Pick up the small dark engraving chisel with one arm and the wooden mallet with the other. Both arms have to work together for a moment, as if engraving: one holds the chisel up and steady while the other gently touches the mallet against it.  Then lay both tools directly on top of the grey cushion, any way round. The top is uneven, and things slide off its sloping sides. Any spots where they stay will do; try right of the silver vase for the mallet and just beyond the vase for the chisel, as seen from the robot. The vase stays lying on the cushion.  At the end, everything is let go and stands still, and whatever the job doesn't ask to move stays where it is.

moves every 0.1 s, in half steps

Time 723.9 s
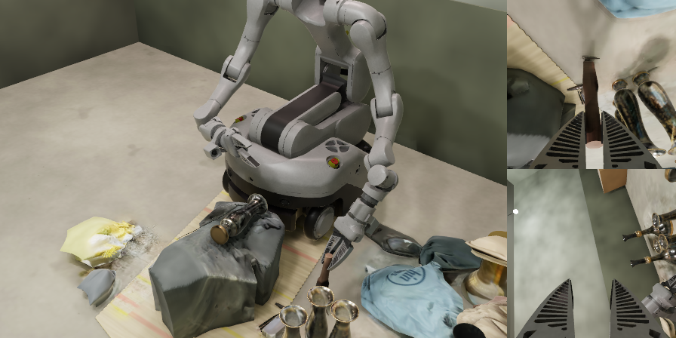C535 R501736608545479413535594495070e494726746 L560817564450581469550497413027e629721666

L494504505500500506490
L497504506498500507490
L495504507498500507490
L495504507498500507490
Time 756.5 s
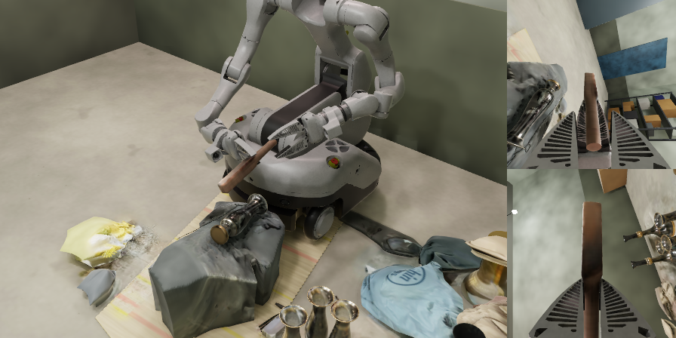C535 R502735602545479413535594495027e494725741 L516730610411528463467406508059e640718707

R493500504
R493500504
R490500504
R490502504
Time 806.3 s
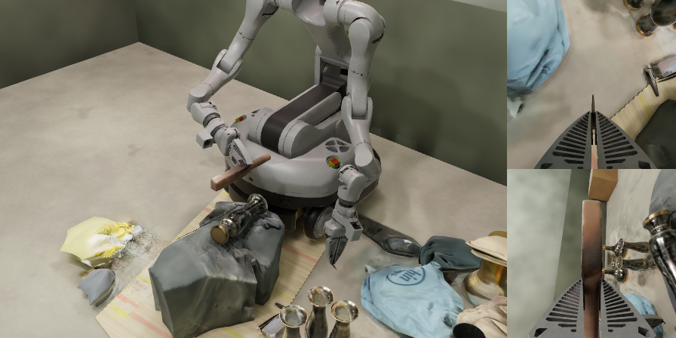C535 R497748608549516414482598507027e485725754 L571843596485598487410481461005e605731679

R496512504504502513490 L489480497496498504500
R496514504504502513490 L486476494494498505500
R496512504502500514490 L486474496495496507500
R493512504503500516490 L489476497495496507500
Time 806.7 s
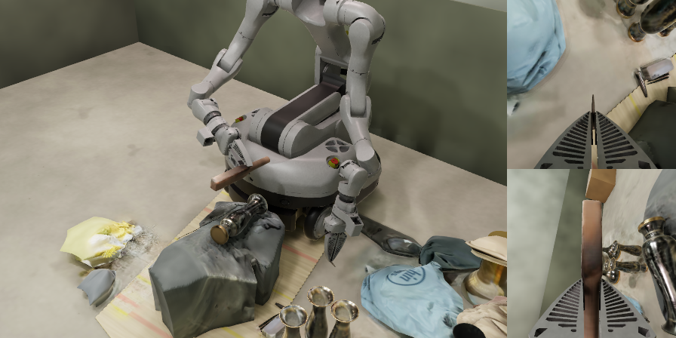C535 R496750609547522414472596510027e485725756 L568838595482597484412476460005e605731683

R496512504505500514490 L485476495495498507500
R497510503502500511490 L489480497497498506500
R497512503502500511490 L487478495497498506500
R498514504504500513490 L486476496494496505500
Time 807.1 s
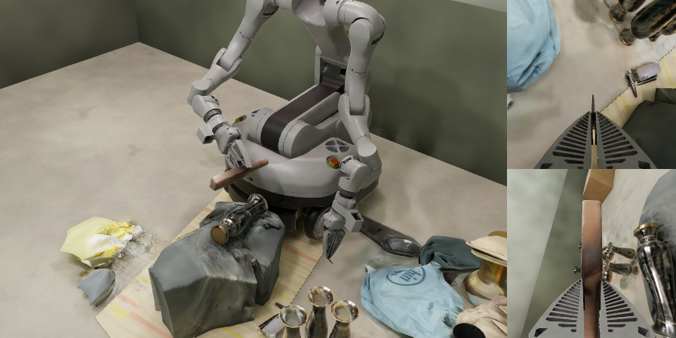C535 R495752609545528415464592511027e484725757 L565834594478596480413472459005e604731686

R500514506504500513490 L485474495494496505500e512500516
R500514506502500514490 L485476495495496507500e516500512
R500516506503500516490 L498478491496496504500
R501512504504500513490 L496480493496496504500
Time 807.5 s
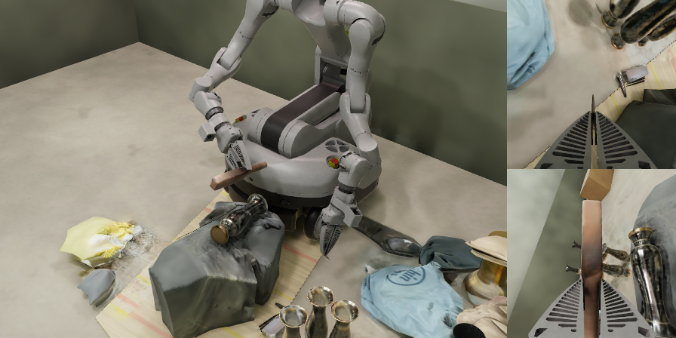C535 R495754610542534416454588513027e483725758 L562829593474594477416466458005e605732689

R501512504502500511490 L490478492497496506500
R500514506504500513490 L489476494495496507500e515498511
R500516506504500513490 L483474494494498505500e519498512
R498514504504500513490 L495478494496496504500
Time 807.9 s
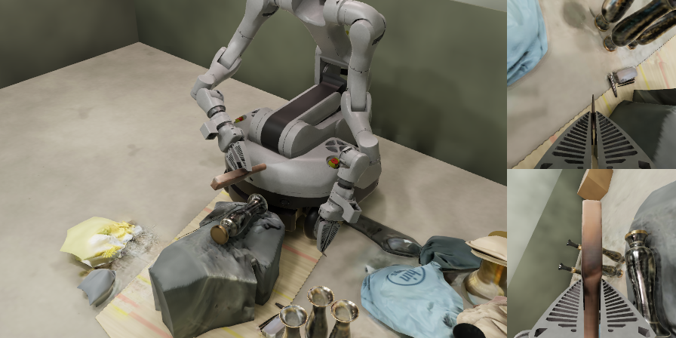C535 R495756611539540417447583515027e483725759 L559824592470592474418461458005e607731691

R498514504504500513490 L493476493494496505500
R500510503502500511490 L492480494496496504500
R500510503504500513490 L486478494495496507500
R498514504504500513490 L483476494495496507500e519498509
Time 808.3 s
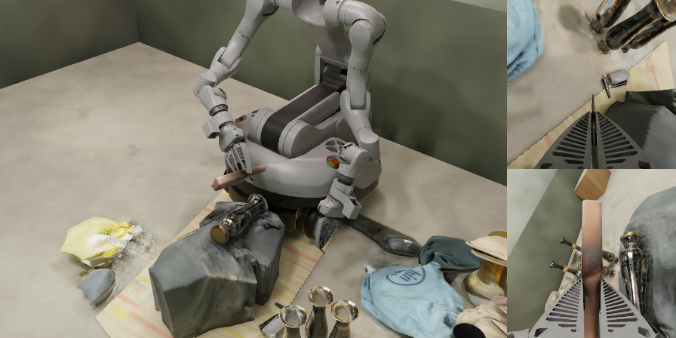C535 R494758612535545418440578517027e483725759 L556819591467590470421456457005e607731694

R498512504502500514490 L483474494495496507500e524496511
R498512504502500514490 L496478493496496504500
R501512504502500514490 L490476492494496505500
R498512504504500513490 L485480495495496507500
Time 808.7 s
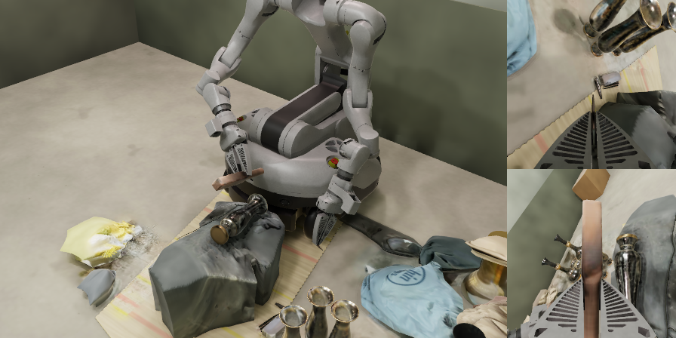C535 R494760612531550419432571518027e483725760 L554815590464587467424452457005e609731696

R498510504504500510490 L483480496495496507500
R498512504504500513490 L482476495495496507500e518496511
R500510503503500516490 L479474495495496507500e525496510
R500508503502500514490 L493478493494496505500
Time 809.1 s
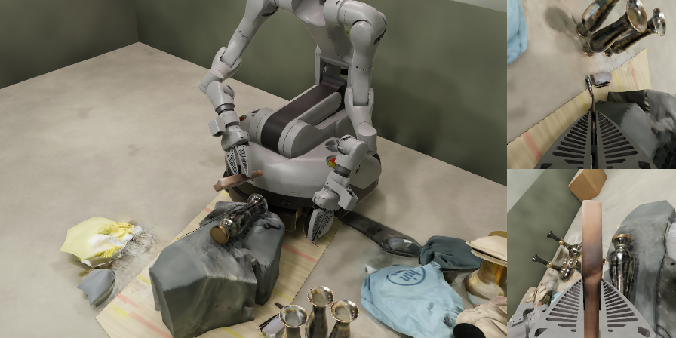C535 R493763613526554420426564520027e484725760 L550810589461584463427447457005e611730698

R500508503502500514490 L492478494494496505500
R500508503502500511490 L485480495494496505500
R499508501502498511490 L482478495497496506500e517496504
R497510503502498514490 L485478495498496504500e523496498
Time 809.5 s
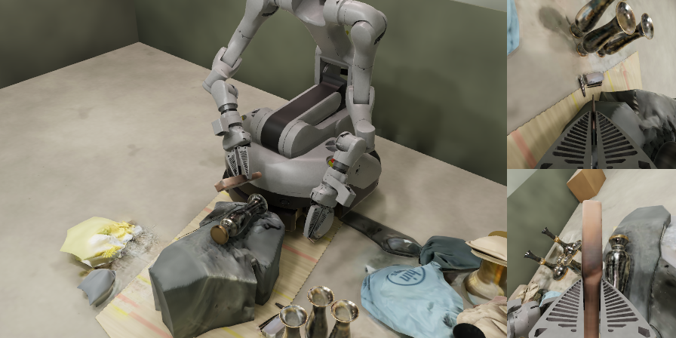C535 R493765614521558421421557521027e484726760 L546806589458581460430443457005e612730700

R496508504503500516490 L492480494497496503500
R498510504503500516490 L487478495497496506500
R500510503502498514490 L482476495497496506500
R501506501502498511490 L482478495497496506500e520496495
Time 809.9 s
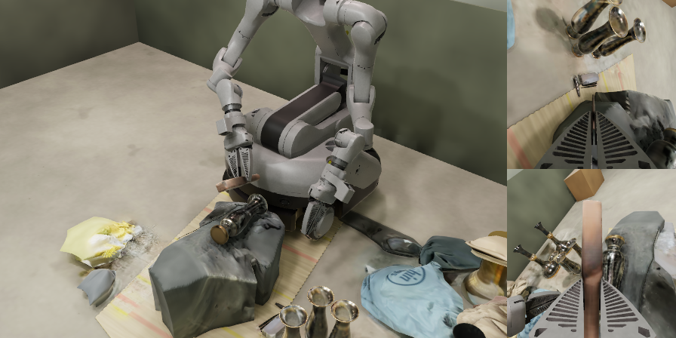C535 R493767615516561423415549522027e484726760 L542801588456579458433440456005e613730701

R497506503504500513490 L483480496e527496491
R499508501502500514490 L493482493500496503500
R500508503502498514490 L486478494500496506500
R500508503502498514490 L480476493498496507500
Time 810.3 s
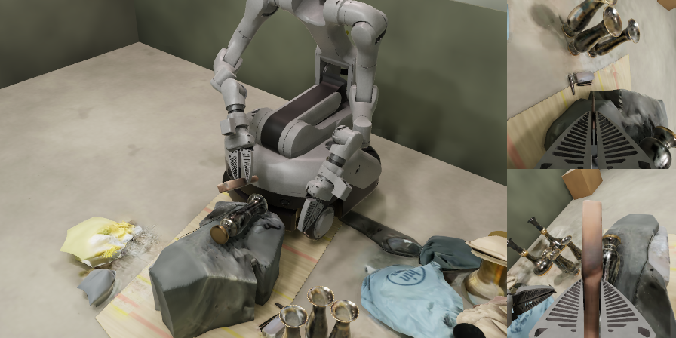C535 R492769615510564424411540522027e485726760 L540798588455578457436438455005e616729700

R497506503503500516490 L478474493497496506500e515498492
R499506501502500511490 L479478495e522496488
R500504500502498511490 L492482494499496501500
R499508501502498514490 L486480496500496503500
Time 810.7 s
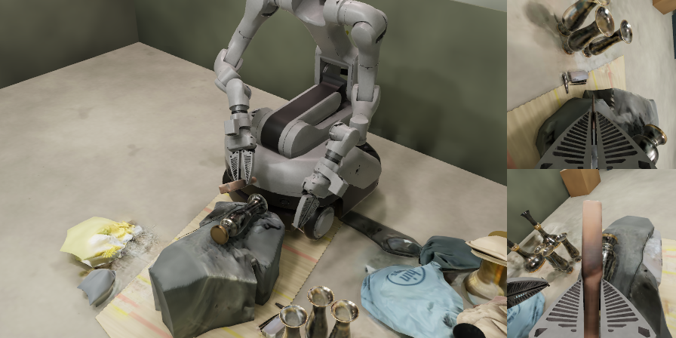C535 R492771616504566425408531523027e485726759 L536794588453576455438436454005e618729699

R499506501503500516490 L479478498500498506500
R497508503502500514490 L475476496498498507500e512498489
R499506501502498514490 L473474494498496507500e516498488
R499506501502500511490 L488480492
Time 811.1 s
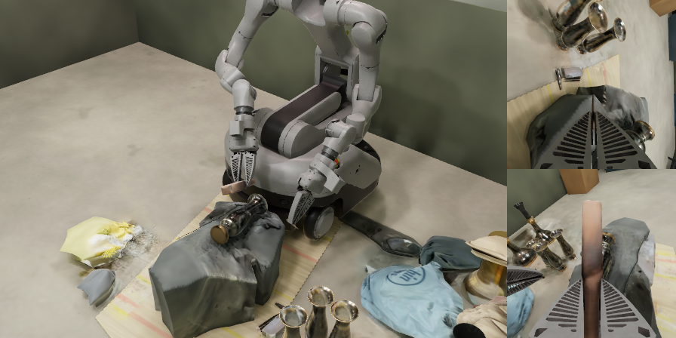C535 R491773617498568427405522523027e486726759 L531790587451574454442433454005e618729699

R499500499501500507490 L486480494498496504500
L480480496
L476478497500496506500e506500492
Re511504498 L476476495497496506500e509498489
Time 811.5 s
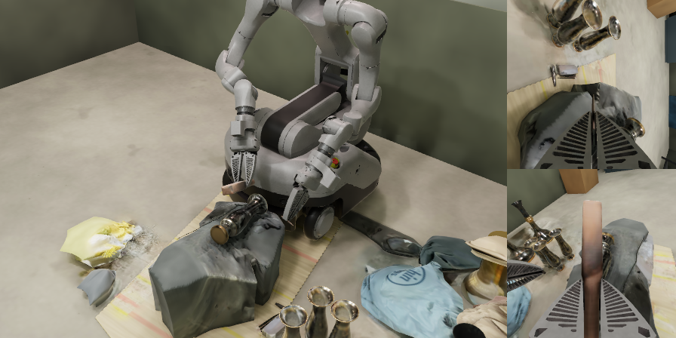C535 R491773617497568427405520523027e487727758 L527786588449572453445431453005e618729698

Re513504496 L483478494498496504500
L485482495
L482480495498498504500
L478478496497496506500e505500493
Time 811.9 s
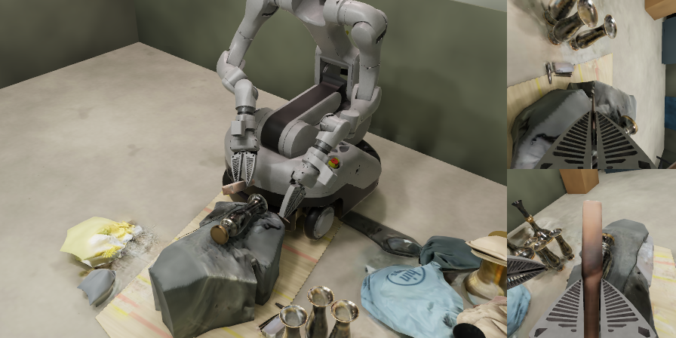C535 R491773617497568427405520523027e488727758 L523782588448571452447430452005e617729697

L476476495497496506500e505500490
L483478494498496504500
L478478496500496506500
L479480498498496504500
